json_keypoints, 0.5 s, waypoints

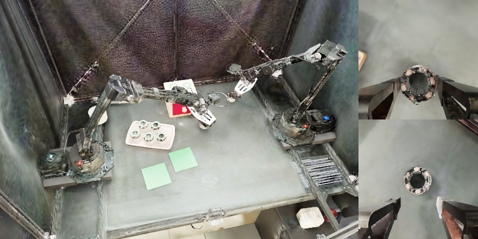R 251 -283 63, 30 22 -93, 61 -80 1, 52. L 119 -70 35, 18 -31 -93, -88 -48 -1, 46. Camera -703 218 1040, 65 -13 -75, -20 -98 0
{"right": {"points": [214.8, -309.5, 174.5, 228.9, -254.3, 62.9, 272.4, -311.6, 63.3]}, "left": {"points": [96.5, -33.2, 146.7, 89.6, -86.4, 34.4, 147.7, -54.4, 35.2]}}

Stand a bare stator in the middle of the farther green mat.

{"right": {"points": [214.7, -309.4, 174.5, 228.5, -253.9, 62.8, 272.7, -312.0, 63.3]}, "left": {"points": [-15.5, 129.6, 174.4, -37.0, 82.4, 63.2, 14.2, 86.7, 63.3]}}
